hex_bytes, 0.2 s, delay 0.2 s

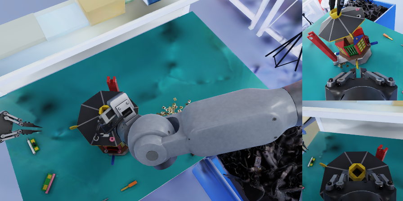R -141 611 267, -48 70 52, 74 1 67, 40. L -365 661 228, 70 70 17, -10 32 -94, 10. Camera 906, 0 89 45, 100 0 0

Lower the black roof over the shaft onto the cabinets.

7BA7FC84B8017F97F2FFF800800800800800800E65
